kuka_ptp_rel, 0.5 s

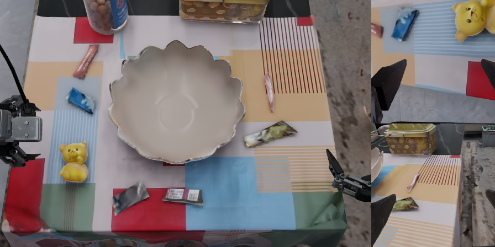R joints -100 61 71 133 41 -33 -23, 421 -337 117, 92 25 -28, 26 -97 -3, 101. L joints 123 11 -97 -114 -21 31 66, 450 275 103, 32 -23 -92, -95 -2 -32, 84. Camera 149 -1 868, 39 -2 -92, -1 -100 2

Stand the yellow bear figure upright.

L: PTP_REL {A1 -0.06, A2 11.35, A3 1.65, A4 7.12, A5 2.84, A6 -13.04, A7 9.43}
L: GRIP(83.8)
